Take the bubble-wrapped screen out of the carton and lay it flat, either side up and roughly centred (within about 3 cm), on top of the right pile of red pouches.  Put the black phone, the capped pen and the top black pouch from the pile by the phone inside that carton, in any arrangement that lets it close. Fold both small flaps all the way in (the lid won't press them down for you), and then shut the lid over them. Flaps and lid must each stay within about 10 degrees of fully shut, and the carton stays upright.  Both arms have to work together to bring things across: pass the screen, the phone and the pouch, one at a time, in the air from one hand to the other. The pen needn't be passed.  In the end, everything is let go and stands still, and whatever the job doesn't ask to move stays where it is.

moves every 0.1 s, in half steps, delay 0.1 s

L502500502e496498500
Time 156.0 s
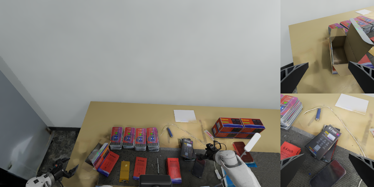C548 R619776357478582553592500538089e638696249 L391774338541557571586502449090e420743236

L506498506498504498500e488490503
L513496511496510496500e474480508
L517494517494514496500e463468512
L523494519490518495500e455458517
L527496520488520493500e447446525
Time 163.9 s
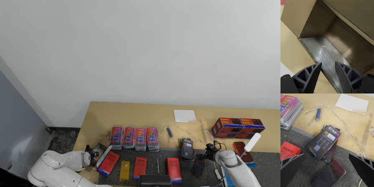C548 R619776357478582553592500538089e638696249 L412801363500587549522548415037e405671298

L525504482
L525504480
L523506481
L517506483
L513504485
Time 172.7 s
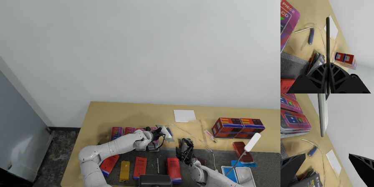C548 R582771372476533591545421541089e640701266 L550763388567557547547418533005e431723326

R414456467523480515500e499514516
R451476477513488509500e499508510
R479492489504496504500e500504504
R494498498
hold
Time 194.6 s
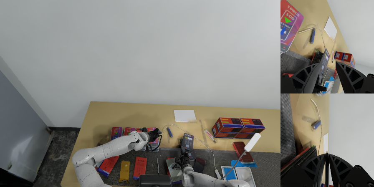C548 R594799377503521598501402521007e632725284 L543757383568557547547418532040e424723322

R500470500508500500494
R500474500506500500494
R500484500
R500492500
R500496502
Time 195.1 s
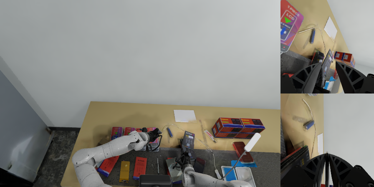C548 R594793376503517599500401517007e633723283 L543757383568557547547418532040e424723322

R500496502
hold
R494496502502498504494e500502500
R482490503505494510494e500500500
R466484502507488518494e500500498
R450476501508482526494e500500498
R438468500508478532494e502498496
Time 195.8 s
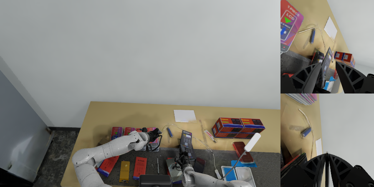C548 R588791377494513599509401513007e633723283 L543757383568557547547418532040e424723322

R430460496510474535494e502500496
R427454492510472539494e502500496
R427448486510470541494e502498496
R429442480510470541494e502498496
R436444476508470540494e502498496
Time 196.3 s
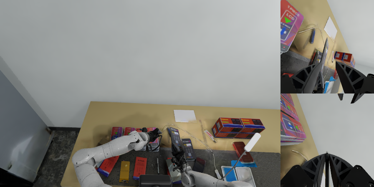C548 R571781375469500595537408512007e634723282 L543757383568557547547418532040e424723322

R444444473506472538494e502498496
R454448475506474532494e502498496
R463456476506478526494e502498496
R477468481503484520494e502498498
R487480489501492512494e500498498
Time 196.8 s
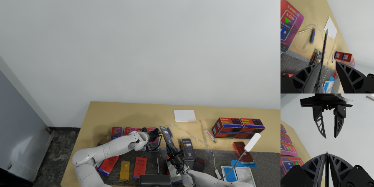C548 R556767369449481584560422519007e634722281 L543757383568557547547418532040e424723322

R496492496e500500500
hold
hold
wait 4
L502502500498504502500e502496504
L508510500496514506500e509486513
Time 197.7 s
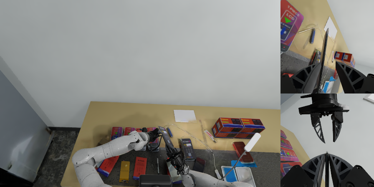C548 R555765367447478582563425521007e634722281 L543757383568557546547418532040e425722322

L512516501493526510500e515474521
L508516506493532512500e518466527
L503506510495532510500e520462527
L496500508494526508500e517464523
L497496510496516506500e513476515
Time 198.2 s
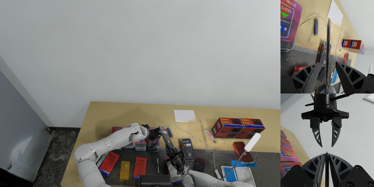C548 R555765367447478582563426521007e634722281 L545761382572565524561424524040e428716327

L498496508500506504500e506488508
hold
hold
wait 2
L514512501500500500494
L522520505500500500494
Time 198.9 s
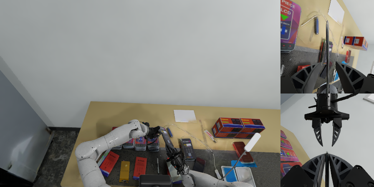C548 R555765367447478582563426521007e634722281 L544760383571567520564426521040e429713328

L520520503
L514518503498500500490e518534499
L514516503498500500490e518540497
L516514501498500496494
L512510501
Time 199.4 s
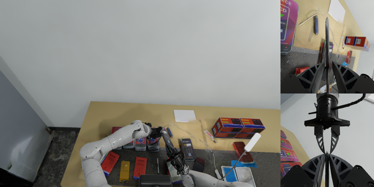C548 R555765367447478582563426521007e634722281 L549765384571567520564426521025e434719329

L506508504
L508508504
L508508502e512524497
L508510500e512528495
L506506500
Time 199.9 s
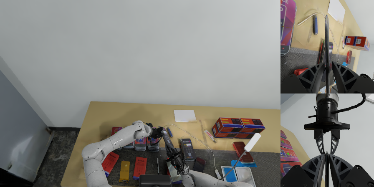C548 R555765367447478582563426521007e634722281 L551766385571567520564426520025e436721329

L502504500498500500488
L500500502500498500488
L500498502500498500481
L500498500500500500487e504516494
L500498500500500500494e504516494
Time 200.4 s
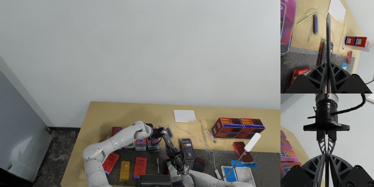C548 R555765367447478582564426521007e634722281 L551767385571567520564426521008e437724329

L500500500500500498494
L500500500500500498494
hold
R502500500500500500540
R502500500500500500540
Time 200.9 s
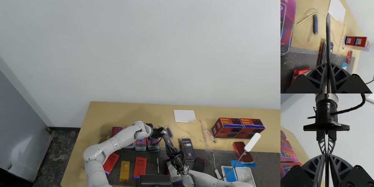C548 R555765367447478582564426521012e634722281 L551767385571567520564426521008e437725328

R502500500500500500540
R502500500500500500540
R502502500500500500539
R502502500500500500524
R502500500500500500508
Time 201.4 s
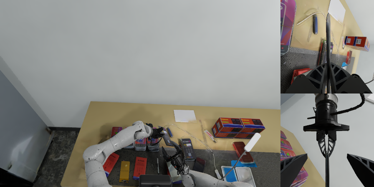C548 R555765367447478582564426521085e634722281 L551767385572567520563426521008e437726328

hold
hold
L500500502e500498502
L500498506506502504494e500490504
L497496512514506507494e498480508
L497494516523508509494e495470510
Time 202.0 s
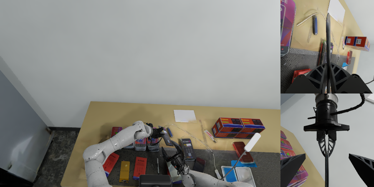C548 R555765367447478582564426521089e634722281 L551767385571567521565426518008e437724329

L493492520527510510494e493460512
L487490523533514514494e491450515
L482486527537516518494e489440513
L478486527539520520494e489434513
L470486530541522522494e487426509
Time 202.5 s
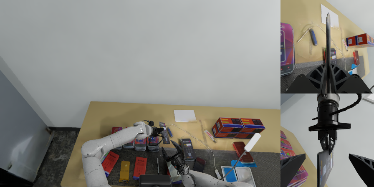C548 R555765367447478582564426521089e634722281 L549765390567567531573432490008e435713331

L458488531543524523494e484420505
L446488527544528527494e482414499
L433488526540528530494e482412493
L419490527536528532494e481410485
L403492524534530534494e481408477
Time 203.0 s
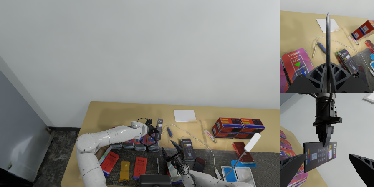C548 R555765367447478582564426521089e634722281 L537763396561568539577460450008e431693331

L385492521530528536494e478408469
L369492516524526539494e478410461
L356490509518524539494e477414453
L344488503512520539494e477420447
L333486494508516538494e476426441
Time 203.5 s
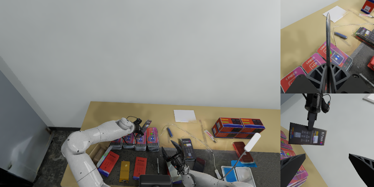C548 R555765367447478582564426521089e634722281 L510764397550577539568493427008e426674324

L329484484504512536494e476432435
L326482470498508534494e476438431
L331478460496504530494e478446429
L337478452494502526494e478454429
L346480441489500523494e480464429
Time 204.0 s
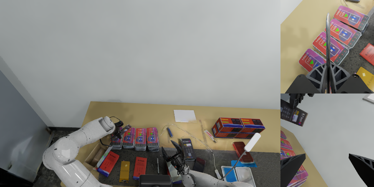C548 R555765367447478582564426521089e634722281 L468763389528590533557512419008e420658308

L360482436487496521494e480470433
L376484431487494517494e482478435
L394486430489494513494e484482439
L408488431489494511494e487486445
L424490438488494507494e487492453
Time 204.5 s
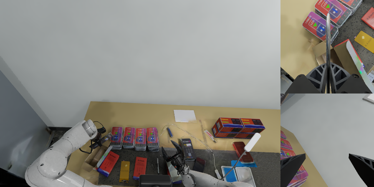C548 R555765367447478582564426521089e634722281 L432760369511597520557510418008e415651291

L439492448490494505494e490496461
L453496457492496504494e492498466
L468498468494496502494e495498476
L481498481e497498484
L490498493e500498492
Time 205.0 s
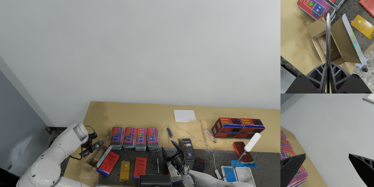C548 R555765367447478582564426521089e634722281 L420759357507599512559506420008e413650283

L496498498
hold
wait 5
L502522508496500502494
L509544513492500504494
L513558513488500505494
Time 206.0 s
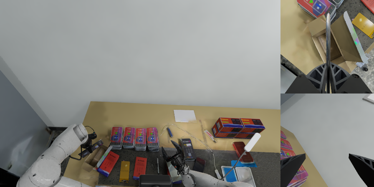C548 R555765367447478582564426521089e634722281 L419761358505599511559506420008e413651285

L513560511486500505494
L511556509488500505494
L508550508490502505494
L506548506494500502494
L504548504496500500494
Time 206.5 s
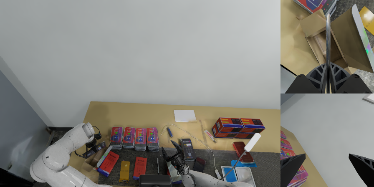C548 R555765367447478582564426521089e634722281 L422774361501600502559501419008e414657299

L504554498498498500494
L502558498500494502494
L506562492502488504494
L510562491504484504494
L515562485504482504494
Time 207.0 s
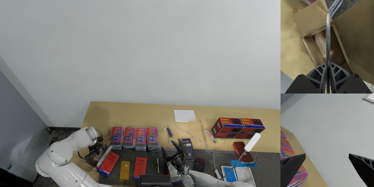C548 R555765367447478582564426521089e634722281 L422788362498600504564505423008e413664305

L511560487504482506494
L511556487504486504494
L509550487502488502494
L507538490500494500494
L504528494
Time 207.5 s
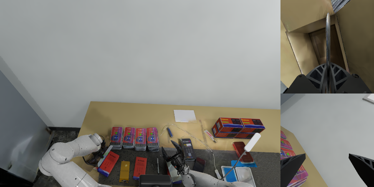C548 R555765367447478582564426521089e634722281 L424800360493599508573511432008e411672308

L500514498500500500514
L500504500
L502500502500500500506
hold
L502470498
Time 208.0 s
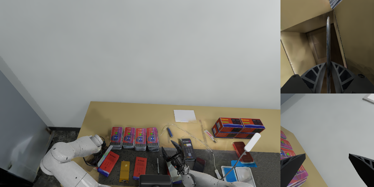C548 R555765367447478582564426521089e634722281 L424803359493599508573511432019e411674309

L504440496
L500430502502494492504
L494436504499492486500
L482442507499486480513
L475442512498482474511
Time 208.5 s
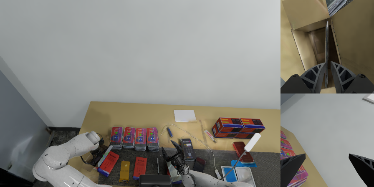C548 R555765367447478582564426521089e634722281 L425791357498600506575505434020e409667302

L471446510496480472516
L471450512496482472511
L481472509499490484506
L488492505
hold
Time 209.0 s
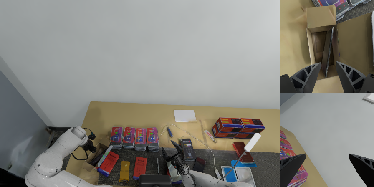C548 R555765367447478582564426521089e634722281 L419779359519598503582486445040e406666294

hold
hold
R502502502e500500500
R509502510498506500500e500502498
R521502519496512502500e500504496
R530502526492516506500e500506494
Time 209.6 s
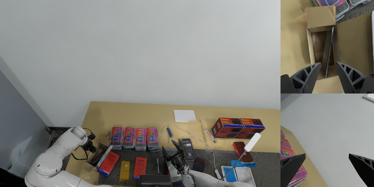C548 R556765369450479584565426520089e634722280 L419779359519598504582486445040e406666294

R542506532490522509500e500506492
R552508535488526509500e499508490
R562512538487530511500e499510486
R570516538485532511500e499510484
R578522533481536513500e499510482
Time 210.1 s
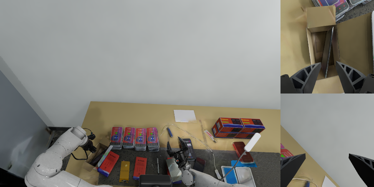C548 R571768377473485595574434511089e634724277 L419779359519598504582486445040e406666294

R588528527477538515500e499508480
R591536519475538518500e499508480
R597542510475540518500e499508478
R598548498473540518500e499508476
R595552486469540522500e500506474
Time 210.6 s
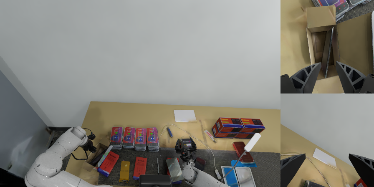C548 R593776383506504600583445497089e634726273 L419779359519598504582486445040e406666294

R591556477467540524500e500504474
R584556467469538524500e500502474
R576558457469536524500e500502472
R565558448467534526500e500500472
R553554443470532528500e500496470
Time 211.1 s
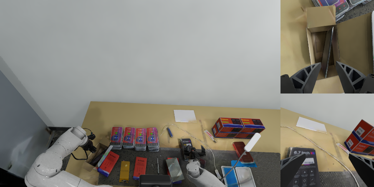C548 R619794373538541583589461477089e634726265 L419779359519598504582486445040e406666294

R543548441470530530500e500494472
R530544438472526530500e500494472
R520534441474524530500e500492472
R511532441476522530500e500490474
R503522446480520527500e501488476
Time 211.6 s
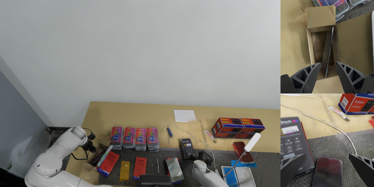C548 R628806357541572556590478463089e634725258 L419779359519598504582486445040e406666294

R497518448480516527500e501488478
R493510454484514527500e501488478
R490504463485512525500e501488480
R486502467487510521500e501490484
R486498473491508519500e501490486
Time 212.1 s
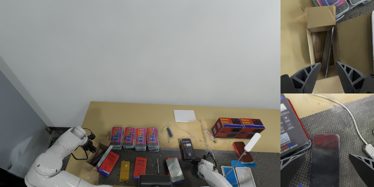C548 R626810345529587539588491454089e635722253 L419779359519598504582486445040e406666294

R487496477491506517500e501490488
R487496483493504514500e500492492
R491496488497504510500e500496494
R494498492498502506500e500498496
R496500498e500500498
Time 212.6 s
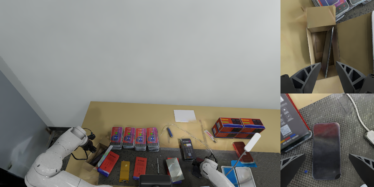C548 R623809339519593531586499449089e635719251 L419779359519598504582486445040e406666294

hold
hold
hold
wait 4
R500512500
R500524500
